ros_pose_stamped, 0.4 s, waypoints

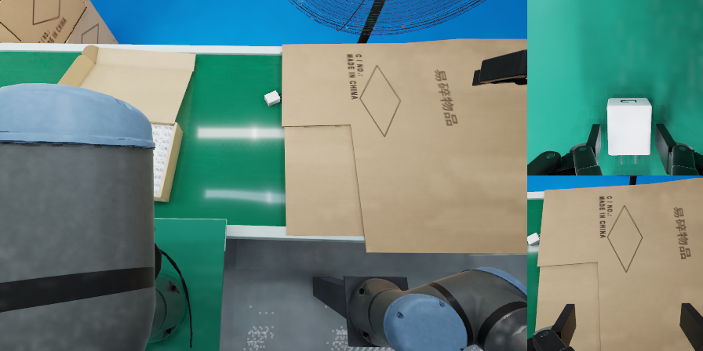R 370 -345 423, 48 -1 -88, -3 -100 -1, 87. L 96 523 22, 0 -1 -100, -100 0 0, 49. Camera 109 4 760, 31 1 -95, 2 -100 -1
right_pose: {position: {x: 0.3700, y: -0.3447, z: 0.4232}, orientation: {x: 0.969, y: -0.014, z: 0.246, w: 0.001}}
right_gripper: {position: 0.0874}
left_pose: {position: {x: 0.0958, y: 0.5230, z: 0.0220}, orientation: {x: 0.707, y: -0.708, z: 0.001, w: 0.003}}
left_gripper: {position: 0.0493}

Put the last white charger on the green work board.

right_gripper: {position: 0.0875}
left_pose: {position: {x: 0.1057, y: 0.5127, z: 0.0608}, orientation: {x: 0.707, y: -0.708, z: 0.001, w: 0.003}}
left_gripper: {position: 0.0492}
